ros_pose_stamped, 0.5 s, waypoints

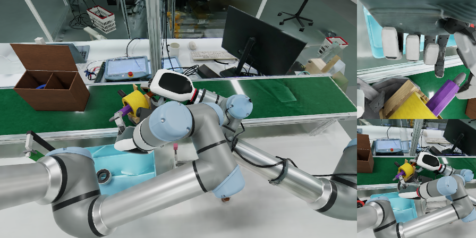R 642 121 270, 7 71 -70, 56 55 62, 23, tips 27 93 188, 30 133 192, 32 113 125, 3 132 142, -23 143 118. L 505 206 282, 82 57 -9, -6 -6 -100, 39, tips -21 90 196, -24 143 201, -19 114 125, -3 124 104, 16 127 84. Camera 154 25 818, 56 -4 -83, 1 -100 6
right_pose: {position: {x: 0.6425, y: 0.1212, z: 0.2703}, orientation: {x: -0.286, y: -0.876, z: -0.379, w: 0.081}}
right_gripper: {position: 0.0230}
right_thumb: {thumb_x: 0.0272, thumb_y: 0.0935, thumb_z: 0.1879}
right_index: {index_x: 0.0295, index_y: 0.1327, index_z: 0.1918}
right_middle: {middle_x: 0.0324, middle_y: 0.1134, middle_z: 0.1246}
right_ring: {ring_x: 0.0027, ring_y: 0.1315, ring_z: 0.1424}
right_little: {little_x: -0.0227, little_y: 0.1431, little_z: 0.1185}
left_pose: {position: {x: 0.5049, y: 0.2060, z: 0.2821}, orientation: {x: -0.655, y: 0.337, z: -0.317, w: 0.597}}
left_gripper: {position: 0.0394}
left_thumb: {thumb_x: -0.0205, thumb_y: 0.0904, thumb_z: 0.1957}
left_index: {index_x: -0.0237, index_y: 0.1434, index_z: 0.2008}
left_middle: {middle_x: -0.0186, middle_y: 0.1142, middle_z: 0.1245}
left_ring: {ring_x: -0.0027, ring_y: 0.1237, ring_z: 0.1042}
left_little: {little_x: 0.0163, little_y: 0.1273, little_z: 0.0838}

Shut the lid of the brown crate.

right_pose: {position: {x: 0.6425, y: 0.1212, z: 0.2704}, orientation: {x: -0.286, y: -0.876, z: -0.379, w: 0.081}}
right_gripper: {position: 0.0000}
right_thumb: {thumb_x: 0.0276, thumb_y: 0.0929, thumb_z: 0.1884}
right_index: {index_x: 0.0294, index_y: 0.1325, index_z: 0.1916}
right_middle: {middle_x: 0.0324, middle_y: 0.1134, middle_z: 0.1247}
left_pose: {position: {x: 0.5001, y: 0.2175, z: 0.3725}, orientation: {x: -0.618, y: 0.441, z: -0.410, w: 0.505}}
left_gripper: {position: 0.0476}
left_thumb: {thumb_x: -0.0204, thumb_y: 0.0907, thumb_z: 0.1955}
left_index: {index_x: -0.0236, index_y: 0.1432, index_z: 0.2007}
